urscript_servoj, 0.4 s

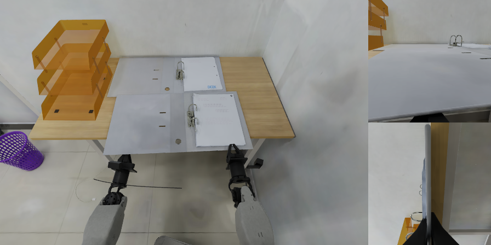R joints 11 -3 19 90 -90 2 11, 560 -15 2, 95 30 0, 0 0 -100, 3. L joints -27 7 15 -91 17 -35 10, 428 415 -19, 97 13 20, 13 -99 1, 0. Torso joints -362. Base. Head 16 55. Camera 139 73 693, 56 17 -81, 27 -96 -1
servoj([0.1853, -0.0525, 0.3398, 1.5767, -1.5643, 0.0366, 0.1905]) # right
rq_move(246) # right
servoj([-0.4756, 0.1250, 0.2532, -1.5821, 0.2977, -0.6101, 0.1685]) # left
rq_move(255) # left
set_torso([-0.362])
set_base([0.000, 0.000, 0.0000])
set_head([0.2736, 0.9543])

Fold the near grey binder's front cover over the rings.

servoj([0.2263, -0.0855, 0.3154, 1.6287, -1.6014, 0.0158, 0.1898]) # right
rq_move(255) # right
servoj([-0.5619, 0.1527, 0.2364, -1.7308, 0.3358, -0.5242, 0.2280]) # left
set_base([0.000, 0.000, -0.0003])
